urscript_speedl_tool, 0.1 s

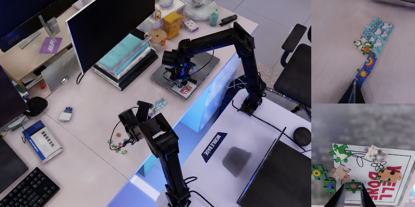R 117 1186 880, 0 100 0, 85 -1 -53, 19. L -44 1206 707, 24 63 73, 95 0 -31, 0. Camera 1219, 0 84 55, 100 0 0

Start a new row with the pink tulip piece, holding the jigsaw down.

speedl(in_tool([0.000, 0.001, -0.039, 0.00, -0.01, -0.15]), a=5) # right
rq_move(217) # right
speedl(in_tool([0.000, 0.000, 0.000, 0.00, 0.00, 0.00]), a=5) # left
rq_move(255) # left
